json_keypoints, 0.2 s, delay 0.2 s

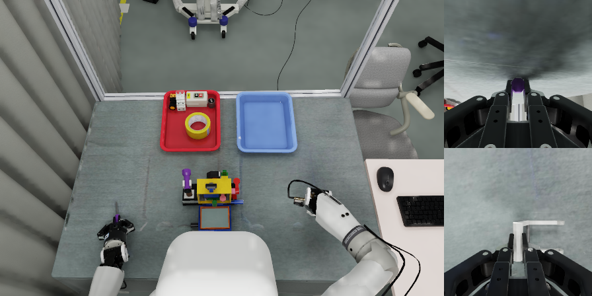R 436 -351 64, 24 -9 -97, -18 -98 5, 13. L 393 376 16, 78 23 -59, -28 96 0, 16. Camera -14 -23 1292, 49 0 -87, 1 -100 0
{"right": {"points": [408.2, -339.8, 180.1, 439.5, -334.9, 63.2, 433.5, -367.3, 64.9]}, "left": {"points": [299.6, 348.6, 86.7, 387.6, 393.3, 16.1, 397.8, 358.8, 16.2]}}

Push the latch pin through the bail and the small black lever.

{"right": {"points": [411.7, -304.7, 205.3, 437.7, -293.5, 88.2, 438.2, -313.5, 88.1]}, "left": {"points": [299.8, 347.7, 105.8, 390.3, 384.6, 35.5, 395.9, 365.4, 35.5]}}
